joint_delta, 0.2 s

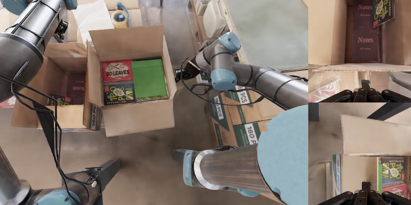R joints 74 -80 130 -131 -66 -17, 443 -184 451, -1 42 -91, 1 91 42, 0. L joints 85 -40 62 -103 -90 1, 759 377 440, -14 1 -99, 10 99 0, 0. Camera 162 30 1156, 24 -11 -96, -15 -99 8

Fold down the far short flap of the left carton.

R538504503468484544501 L500518492490500500500
